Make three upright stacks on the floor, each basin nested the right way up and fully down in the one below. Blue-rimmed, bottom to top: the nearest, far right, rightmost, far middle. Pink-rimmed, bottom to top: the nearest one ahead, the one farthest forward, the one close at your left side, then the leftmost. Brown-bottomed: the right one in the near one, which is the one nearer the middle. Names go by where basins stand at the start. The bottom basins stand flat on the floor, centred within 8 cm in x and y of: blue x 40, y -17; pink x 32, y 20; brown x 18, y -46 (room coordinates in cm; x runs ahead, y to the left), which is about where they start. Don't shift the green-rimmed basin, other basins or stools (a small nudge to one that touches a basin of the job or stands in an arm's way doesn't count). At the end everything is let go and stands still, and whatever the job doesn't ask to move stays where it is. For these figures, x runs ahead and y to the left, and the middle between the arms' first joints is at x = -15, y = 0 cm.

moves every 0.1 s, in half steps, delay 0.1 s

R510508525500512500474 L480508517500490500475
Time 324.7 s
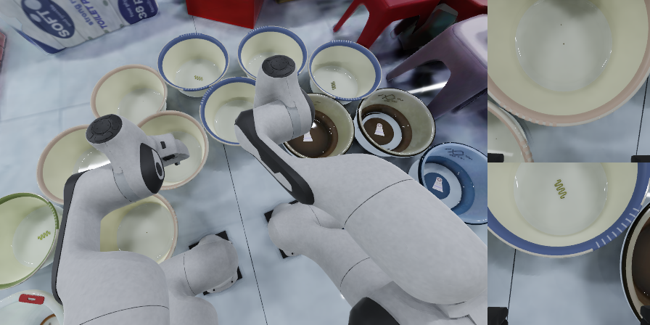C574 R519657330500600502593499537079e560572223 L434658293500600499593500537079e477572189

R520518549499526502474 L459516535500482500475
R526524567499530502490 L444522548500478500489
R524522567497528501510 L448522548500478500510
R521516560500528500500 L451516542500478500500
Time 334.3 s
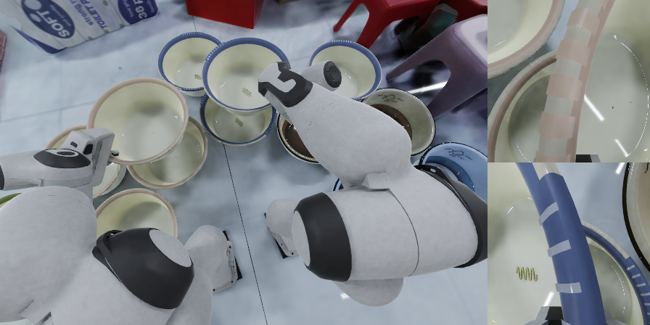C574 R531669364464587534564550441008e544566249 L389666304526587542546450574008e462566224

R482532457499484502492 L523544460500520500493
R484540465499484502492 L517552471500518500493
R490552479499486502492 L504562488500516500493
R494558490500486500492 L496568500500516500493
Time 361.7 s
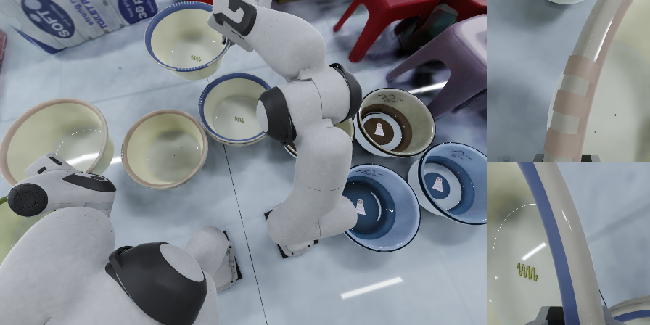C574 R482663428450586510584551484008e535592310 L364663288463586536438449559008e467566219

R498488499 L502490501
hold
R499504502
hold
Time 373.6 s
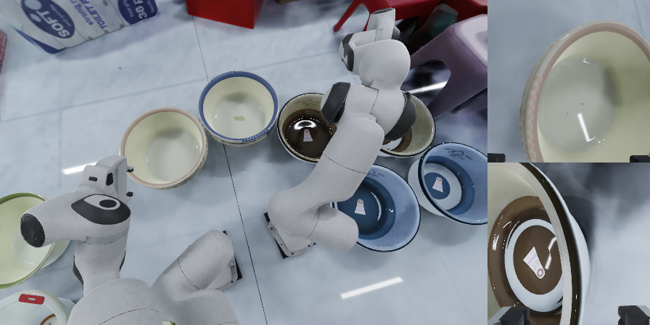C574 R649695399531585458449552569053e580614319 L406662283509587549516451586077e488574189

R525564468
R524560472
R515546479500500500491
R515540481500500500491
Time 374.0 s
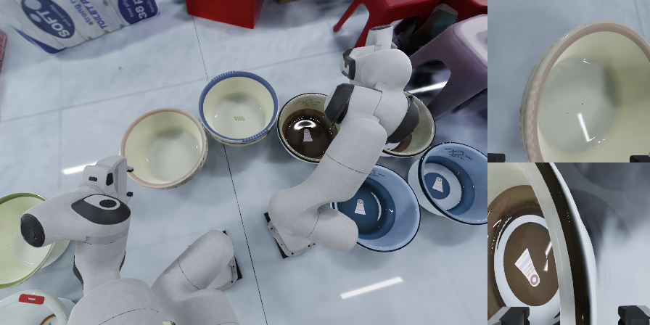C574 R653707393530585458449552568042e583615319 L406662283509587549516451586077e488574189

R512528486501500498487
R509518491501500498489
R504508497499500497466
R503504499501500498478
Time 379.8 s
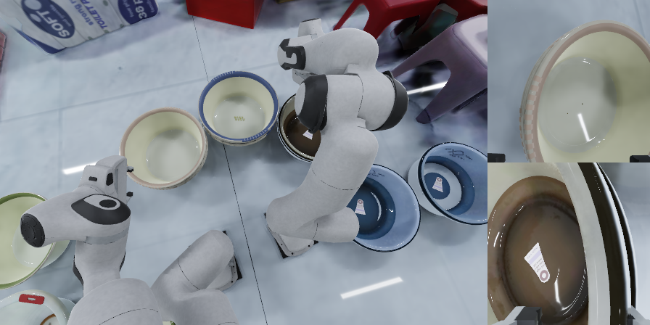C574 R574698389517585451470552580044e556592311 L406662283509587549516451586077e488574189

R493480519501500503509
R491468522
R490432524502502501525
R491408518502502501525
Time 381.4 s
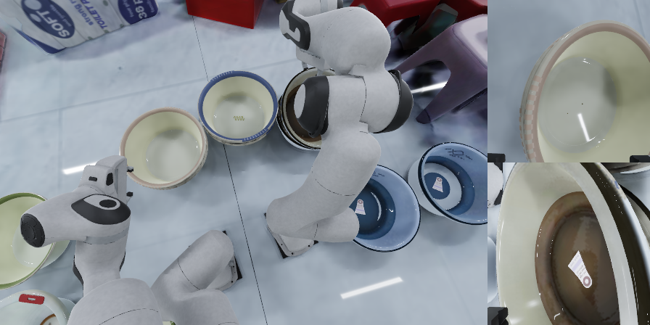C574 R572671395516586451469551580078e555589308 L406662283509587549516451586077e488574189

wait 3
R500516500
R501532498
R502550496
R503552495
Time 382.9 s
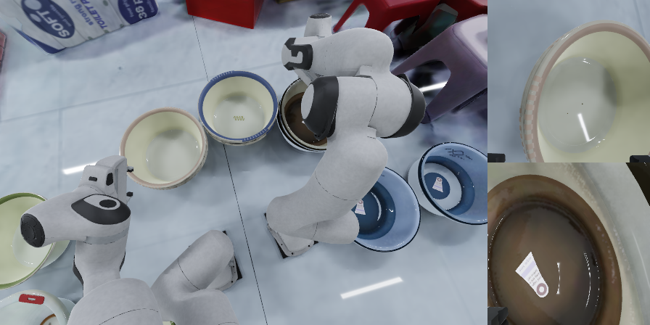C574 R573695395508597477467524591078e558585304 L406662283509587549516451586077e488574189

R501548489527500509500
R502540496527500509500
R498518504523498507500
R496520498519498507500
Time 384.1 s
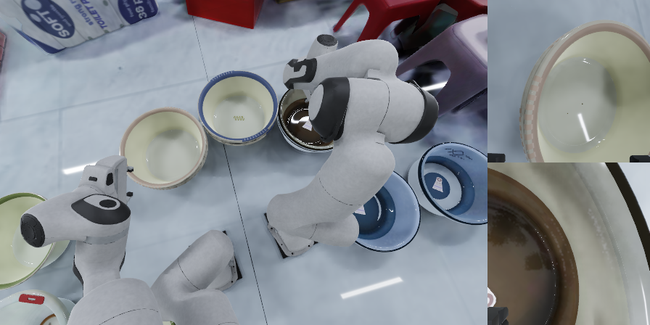C574 R571703398500600500466500594078e560584302 L406662283509587549516451586077e488574189

R497510501
R497510501
R497510501
R497510501
R497510501
R497510501
R497510501
R497510501
R497510501
R497510501
R497510501
R497510501
R497510505515498506500
R498508508528498510500
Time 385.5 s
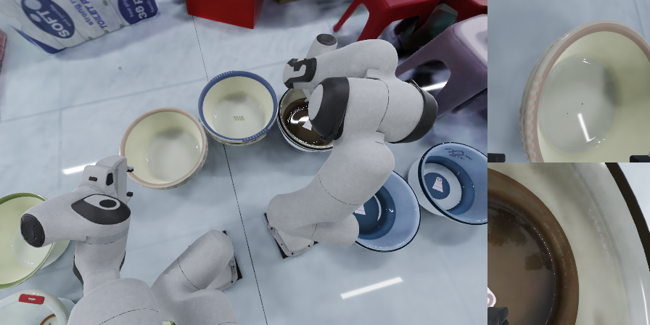C574 R571704399499600503466497594078e561584302 L406662283509587549516451586077e488574189

R499514506538500513500
R498512504536500514500
R496510507525498508500
R495508509513498505500
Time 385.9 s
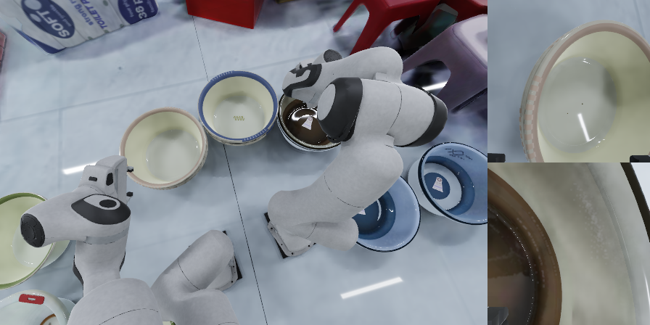C574 R571706400490596527467471590078e565584301 L406662283509587549516451586077e488574189

R494506511
R495506513
R497504514
R496500516
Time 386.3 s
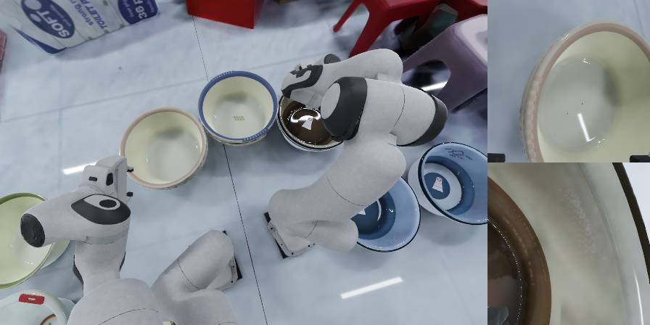C574 R570707402489595529467469589078e566585302 L406662283509587549516451586077e488574189

R495502509
R500502504
hold
hold
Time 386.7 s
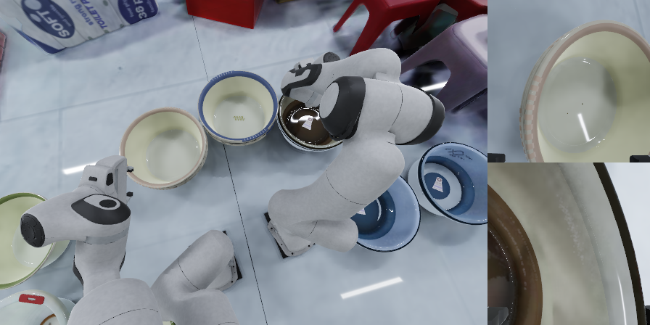C574 R569707403489595529467469589078e566586302 L406662283509587549516451586077e488574189

hold
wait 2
R496478507
R495454513
R494414512492500498500
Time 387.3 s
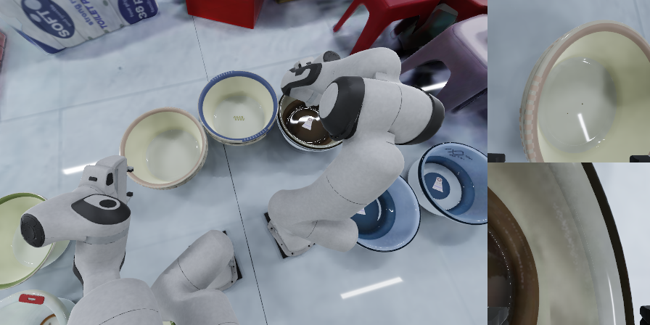C574 R569703405490595529467469589078e564584300 L406662283509587549516451586077e488574189

R496394507484500496500
R498384504475500492500
R499386502470500489500
R499396502468500488500
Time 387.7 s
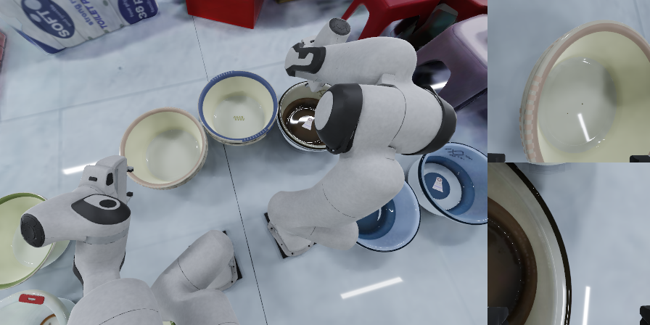C574 R568680406495599514465485593078e560578294 L406662283509587549516451586077e488574189

R501400503468500488500
R502446501481500493500
R501486503
R500516500
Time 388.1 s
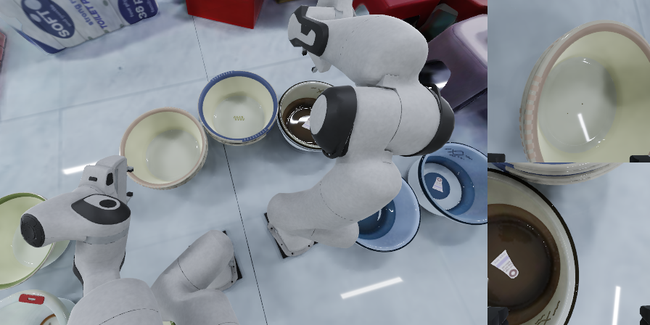C574 R568666406500600500465500594078e558577292 L406662283509587549516451586077e488574189

R498506499
R498494499
hold
hold
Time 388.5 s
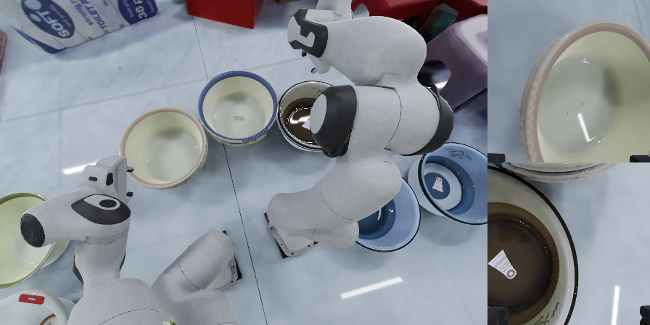C574 R568667406500600500465500594078e558577293 L406662283509587549516451586077e488574189

hold
hold
hold
hold
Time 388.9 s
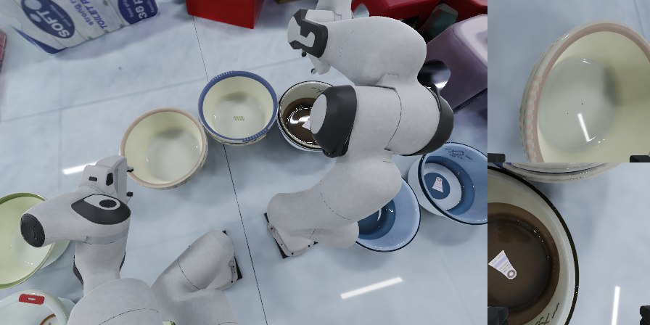C574 R568667406500600500465500594078e558577293 L406662283509587549516451586077e488574189

hold
hold
hold
hold
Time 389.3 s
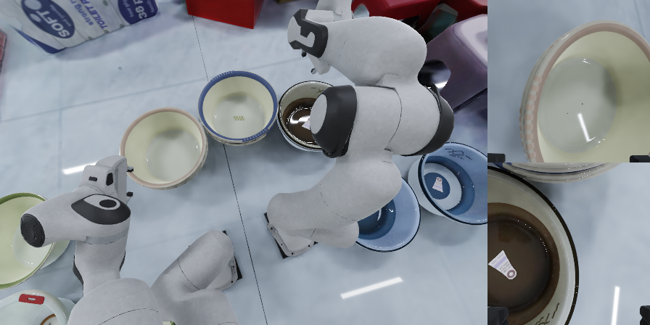C574 R568667406500600500465500594078e558577293 L406662283509587549516451586077e488574189

hold
hold
hold
hold
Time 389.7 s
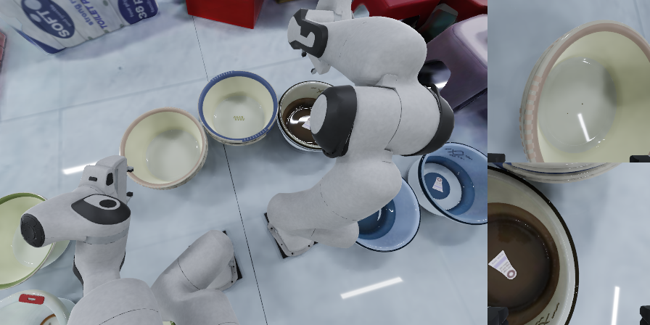C574 R568667406500600500465500594078e558577293 L406662283509587549516451586077e488574189

done
